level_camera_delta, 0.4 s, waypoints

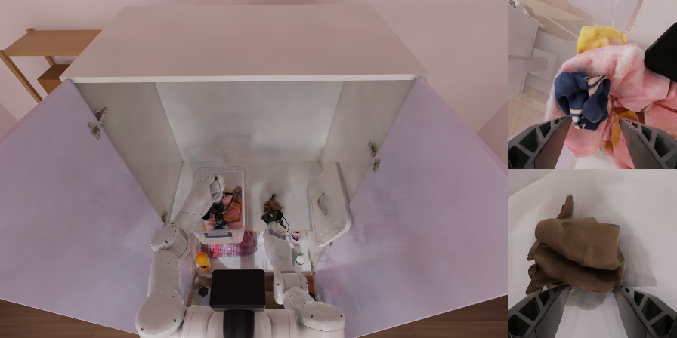R 98 1290 682, 5 63 77, 88 33 -33, 38. L -190 1145 603, 1 99 -11, -33 10 94, 45. Camera 1312, -1 78 63, 100 1 0

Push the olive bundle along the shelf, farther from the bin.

R512497515501500500500 L502500501500500500501
